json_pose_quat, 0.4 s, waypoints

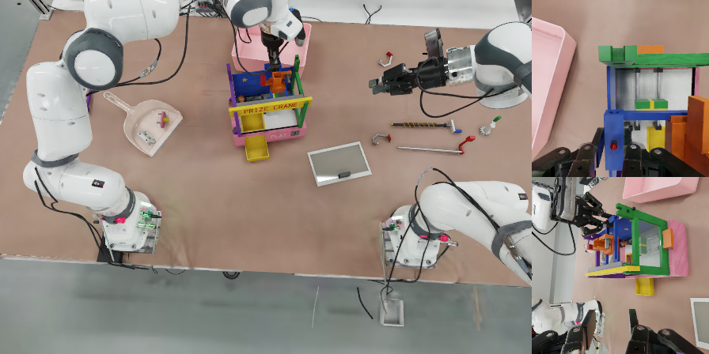R 318 -283 400, 7 83 -56, 14 -56 -81, 36. L 502 18 258, 0 -3 -100, -98 -22 1, 20. Camera -207 10 1090, 32 1 -95, 5 -100 1
{"right": {"position": [0.318, -0.283, 0.400], "rotation": [0.465, -0.882, -0.047, -0.062], "gripper": 0.036}, "left": {"position": [0.502, 0.018, 0.258], "rotation": [0.011, 0.781, -0.624, 0.009], "gripper": 0.020}}

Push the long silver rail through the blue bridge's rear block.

{"right": {"gripper": 0.035}, "left": {"position": [0.496, 0.020, 0.258], "rotation": [0.009, 0.780, -0.625, 0.012], "gripper": 0.000}}
